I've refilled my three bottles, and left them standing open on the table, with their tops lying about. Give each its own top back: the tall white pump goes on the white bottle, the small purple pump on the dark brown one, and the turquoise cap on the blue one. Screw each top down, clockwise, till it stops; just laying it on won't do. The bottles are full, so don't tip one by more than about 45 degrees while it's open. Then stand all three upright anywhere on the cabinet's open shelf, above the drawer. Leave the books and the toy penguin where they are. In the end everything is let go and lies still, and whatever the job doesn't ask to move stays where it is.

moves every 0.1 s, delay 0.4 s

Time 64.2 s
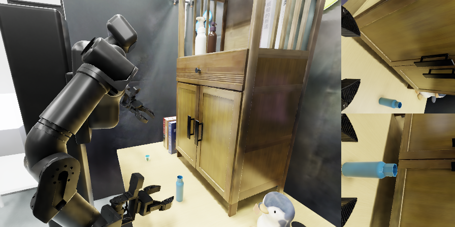C516 R496640409571526566568500427085e427557337 L467587504577555468456510411067e375484544

L484539501498487499500
L484538501498488499500
L484538501498488498500
L484539502498488498500
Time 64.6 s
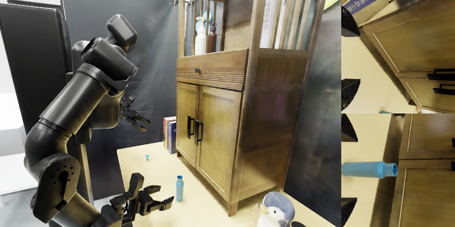C516 R496640408571526566568500427085e427557337 L463601505584551482473509404067e379499548

L483538499498489498500
L484538501498489498500
L484539500498488498500
L484537501499488499500e498544475
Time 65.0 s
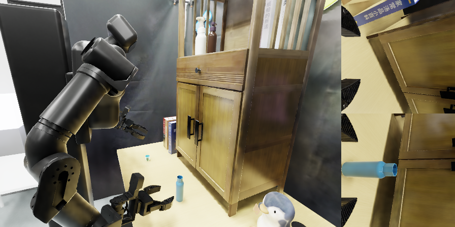C516 R496640408571526566568500427085e427557337 L459613506588547495490508401067e384515548

L485536500498489498500e494541471
L485536504499487497500
L487535503499488498500
L491523501499493499500
